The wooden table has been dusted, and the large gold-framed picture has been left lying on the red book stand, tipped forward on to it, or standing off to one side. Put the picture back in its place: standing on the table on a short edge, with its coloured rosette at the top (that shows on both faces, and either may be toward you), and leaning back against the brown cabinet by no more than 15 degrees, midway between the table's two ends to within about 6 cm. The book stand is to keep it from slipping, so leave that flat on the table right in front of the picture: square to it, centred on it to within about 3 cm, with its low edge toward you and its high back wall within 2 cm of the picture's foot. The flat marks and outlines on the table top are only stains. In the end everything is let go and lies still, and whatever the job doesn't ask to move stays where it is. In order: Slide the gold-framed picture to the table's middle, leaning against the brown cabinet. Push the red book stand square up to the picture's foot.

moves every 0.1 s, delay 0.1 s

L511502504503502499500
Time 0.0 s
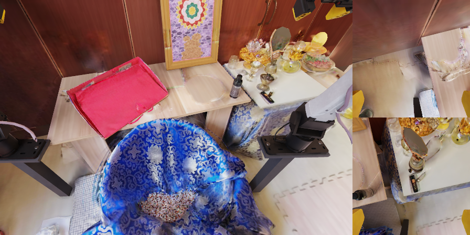C548 R609552402499587549600499504094 L354556398499589546600498504094

L522504509506504497500
L534504512508505495490
L541501512510505493490
L543499511511504492494
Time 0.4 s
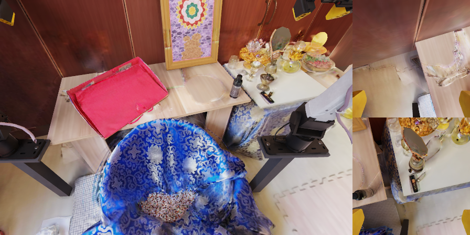C548 R609552402499587549600499504094 L362559404504586552600497497085

L543500511511504491492
L543501511510504491493
L543502511510504491500
L543502512509504491493
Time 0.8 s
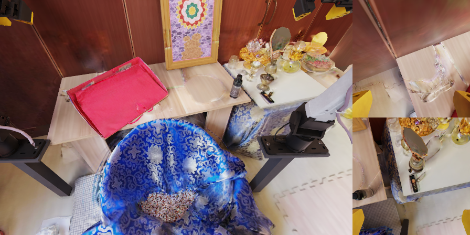C548 R609552402499587549600499504094 L376560410514578561599491488078

L542501511509504491493
L541501512509504492500
L540502512508504492493
L540502512508504492493
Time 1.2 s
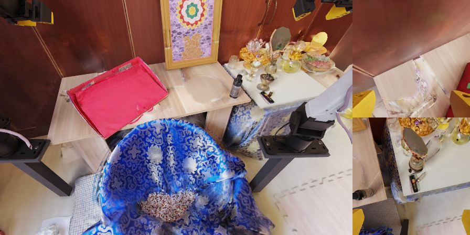C548 R609552402499587549600499504094 L391562415525569568597485479068

L539504514507504492500
L539508515506504493493
L539511516506504494493
L539511515505504494500
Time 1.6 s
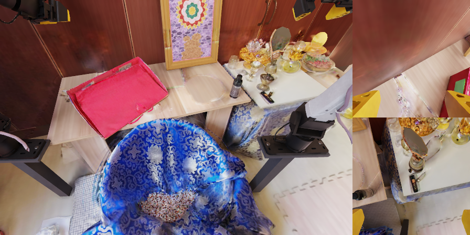C548 R609552402499587549600499504094 L404562421536558573593481469058

L538510515505504494493
L538510516506504494493
L539511516506504494500
L539512515505504495493
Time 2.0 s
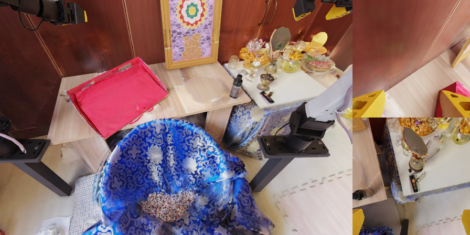C548 R609552402499587549600499504094 L418564428544548576590478461052

L539512515505504495493
L539511515506505495500
L540511515506505494494
L540512515505505495494
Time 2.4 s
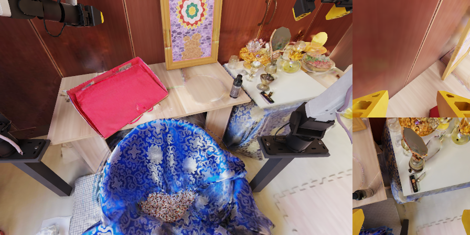C548 R609552402499587549600499504094 L431566434552537577585477453043

L541512515505505495500
L541509516506506494500
L542501517508506493500
L544495518509506493500
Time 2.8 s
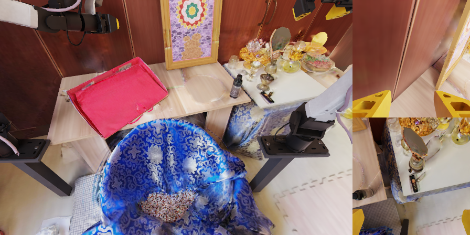C548 R609552402499587549600499504094 L443573440558531576582477447040

L546490519510507492500
L546489518510507492500
L546491518510507492500
L546492516510508493500
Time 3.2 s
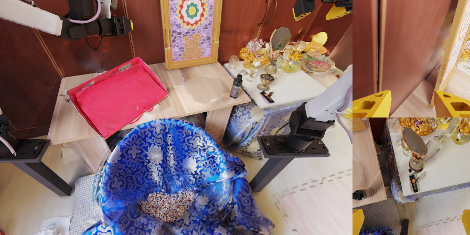C548 R609552402499587549600499504094 L456575447563519575577478441040

L543493514509508494500
L537492511508507494500
L532489508507506495500
L526487505507505496500
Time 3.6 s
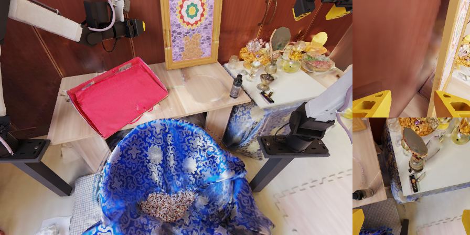C548 R609552402499587549600499504094 L466577452568512572573478435040

L523486504507505496500
L521487504506505496500
L520489503505505497500
L519490502505504497500
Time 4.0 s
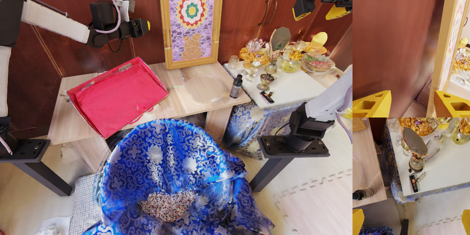C548 R609552402499587549600499504094 L470577454570508571571478433040

L519488501506504497500
L518488501506504497500
L517489502505504497500
L514489501505503497500
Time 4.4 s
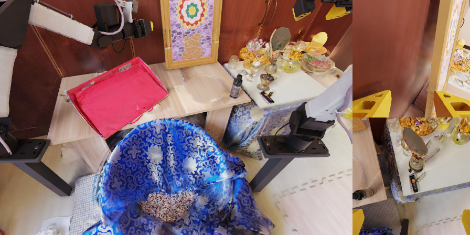C548 R609552402499587549600499504094 L473577455571506570569478431040

L511488500504503498500
L509488500504502498500
L508488500504502498500
L508489500503502498500
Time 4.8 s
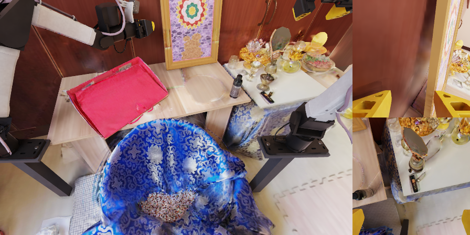C548 R609552402499587549600499504094 L474577455572505569569479431040

L508489500503502498500
L508489500504502498500
L508489500503502499500
L508489500503502499500
L508489500503502498500
L508489500503502499500
L507490500503502499500
L508490500503502499500
L507490500503502499500
L507490500503502499500
L507490500503502499500
L507490500503502499500
L507490500503502499500
